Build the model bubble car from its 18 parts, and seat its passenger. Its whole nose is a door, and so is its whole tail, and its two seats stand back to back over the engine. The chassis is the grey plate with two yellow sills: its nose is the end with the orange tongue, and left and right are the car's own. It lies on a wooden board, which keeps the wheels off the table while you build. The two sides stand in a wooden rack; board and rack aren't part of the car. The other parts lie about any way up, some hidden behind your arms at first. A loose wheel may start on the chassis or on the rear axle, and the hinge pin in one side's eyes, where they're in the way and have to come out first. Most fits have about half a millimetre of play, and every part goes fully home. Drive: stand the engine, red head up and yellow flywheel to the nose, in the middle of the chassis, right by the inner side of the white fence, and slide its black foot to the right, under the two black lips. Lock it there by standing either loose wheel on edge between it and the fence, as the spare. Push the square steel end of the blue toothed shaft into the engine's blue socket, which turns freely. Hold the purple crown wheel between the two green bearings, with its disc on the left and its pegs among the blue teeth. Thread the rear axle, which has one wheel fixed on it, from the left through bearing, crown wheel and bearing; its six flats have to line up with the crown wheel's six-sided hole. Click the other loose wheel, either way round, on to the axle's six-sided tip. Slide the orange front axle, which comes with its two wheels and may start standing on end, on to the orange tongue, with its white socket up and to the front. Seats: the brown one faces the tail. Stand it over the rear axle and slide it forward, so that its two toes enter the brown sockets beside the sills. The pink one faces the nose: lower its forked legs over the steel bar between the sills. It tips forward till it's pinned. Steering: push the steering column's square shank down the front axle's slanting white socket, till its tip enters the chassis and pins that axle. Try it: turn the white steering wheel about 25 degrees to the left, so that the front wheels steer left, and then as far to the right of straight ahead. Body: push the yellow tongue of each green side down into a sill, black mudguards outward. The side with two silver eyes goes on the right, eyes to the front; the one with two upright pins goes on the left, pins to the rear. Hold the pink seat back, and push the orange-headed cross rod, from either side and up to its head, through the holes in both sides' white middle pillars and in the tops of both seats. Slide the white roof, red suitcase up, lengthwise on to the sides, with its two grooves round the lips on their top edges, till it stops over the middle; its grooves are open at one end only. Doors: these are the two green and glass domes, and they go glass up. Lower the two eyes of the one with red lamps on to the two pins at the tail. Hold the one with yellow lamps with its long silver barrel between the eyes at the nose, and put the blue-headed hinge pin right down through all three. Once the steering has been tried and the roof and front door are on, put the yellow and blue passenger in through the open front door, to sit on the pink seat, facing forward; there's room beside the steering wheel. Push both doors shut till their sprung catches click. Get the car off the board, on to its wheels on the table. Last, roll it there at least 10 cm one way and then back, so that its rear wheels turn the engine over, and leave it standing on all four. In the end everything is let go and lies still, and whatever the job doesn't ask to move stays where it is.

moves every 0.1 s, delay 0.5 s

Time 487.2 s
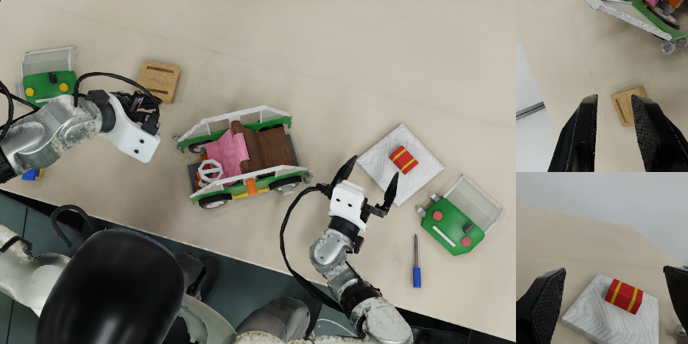C572 R547704320551499586583475451072e538677248 L454689339552574543450567445025e393651291

R507509503499509510500
R506505503500507506500
R505503503500506505500
R503503503500505505500
R503503502500506506500
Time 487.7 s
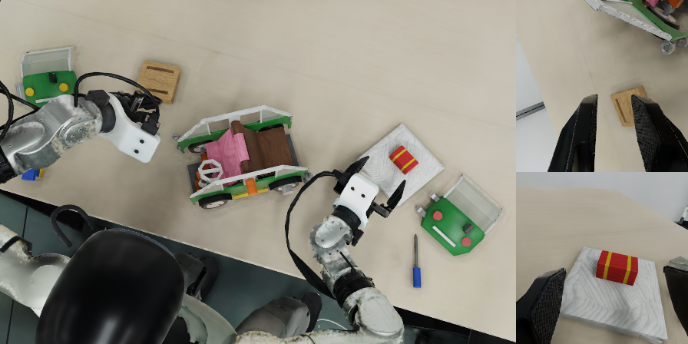C572 R553713321565515575576488436072e536680251 L454689339552574543450567445025e393651291

R503503502500506506500
R503504503500506506500
R502501503500504504500
R501498503
R501495502e500503497
